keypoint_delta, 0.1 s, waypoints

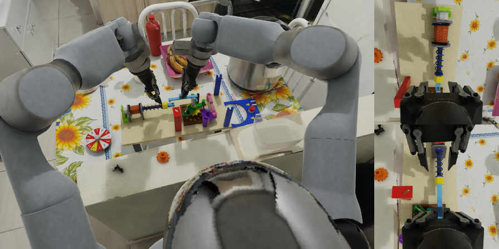R -18 753 599, -27 96 -5, -18 0 98, 11. L -106 742 580, 24 97 6, -22 -1 98, 44. Camera 1019, 0 85 53, 100 0 0

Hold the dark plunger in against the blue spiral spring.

R500500499496499512500498491 L499499506501501501499500492
